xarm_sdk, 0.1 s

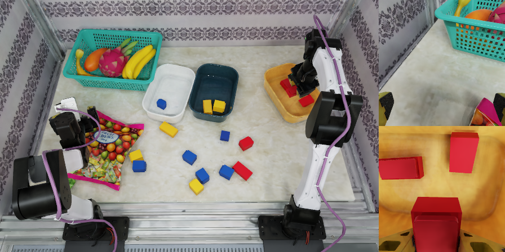R 461 -377 111, 15 -2 -99, -92 -37 -13, 31. L 368 409 108, 88 32 -36, 32 -95 -4, 93. Camera -167 2 953, 49 1 -87, 0 -100 -1
right.set_servo_cartesian([461.0, -377.0, 111.4, -172.5, -4.1, -68.3])
right.set_gripper_position(282)
left.set_servo_cartesian([367.9, 409.1, 108.5, -173.6, -68.6, 13.0])
left.set_gripper_position(850)

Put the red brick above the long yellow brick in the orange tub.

right.set_servo_cartesian([478.8, -378.6, 56.3, -171.6, -5.5, -69.9])
right.set_gripper_position(0)
left.set_servo_cartesian([368.0, 409.1, 108.8, -173.6, -68.6, 13.0])
